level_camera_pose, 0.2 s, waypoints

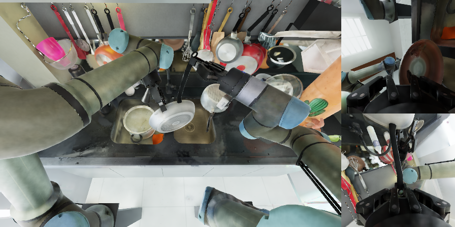R 86 279 392, -74 -2 67, -62 -37 -69, 20. L -18 477 339, 41 47 -78, 16 80 57, 45. Camera 758, 1 83 55, 100 -2 0
R522570348426498567438463431020 L496619335541547422516580557045

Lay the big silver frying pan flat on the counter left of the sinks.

R522570348426498567439463430000 L496619334541548422516580557045
